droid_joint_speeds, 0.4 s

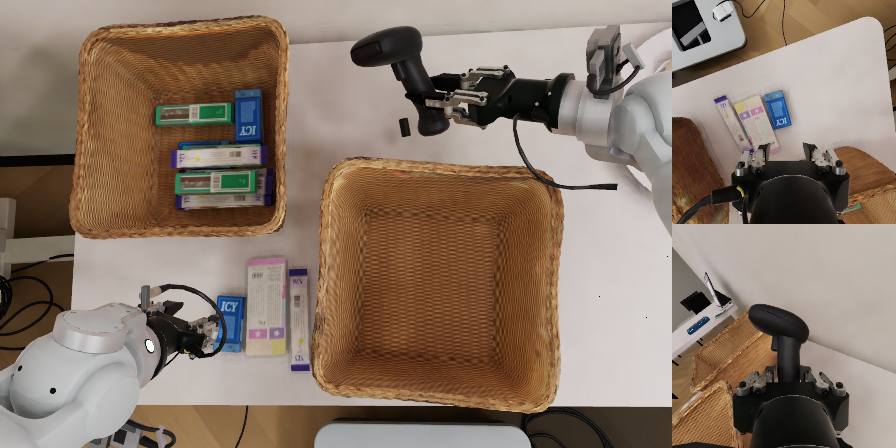R joints 9 72 -71 29 95 -15 -52, 721 10 181, 29 87 -40, 71 -48 -52, 35. L joints -64 -45 136 -110 52 -23 17, 430 313 145, 22 -2 -98, 31 95 5, 51. Camera 433 45 905, 15 10 -98, 0 -99 -10

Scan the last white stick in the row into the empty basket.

[0.00, 0.00, 0.00, 0.00, 0.00, 0.00, 0.00, 1.00, 0.65, -0.04, -0.19, 0.16, -0.43, 0.50, 0.25, 0.43]
